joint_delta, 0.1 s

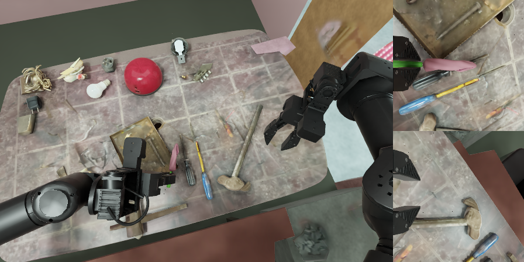R joints -95 -56 129 -37 -39 -76 94, 405 -450 119, -26 20 -95, 60 80 0, 42. L joints -80 29 -91 -106 146 27 61, 387 -92 91, 14 -34 -93, -38 -88 27, 10. Camera 275 -156 774, 33 -8 -94, -24 -97 0

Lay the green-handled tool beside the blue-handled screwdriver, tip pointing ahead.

R500500500500500500500501 L521469513521504467520490
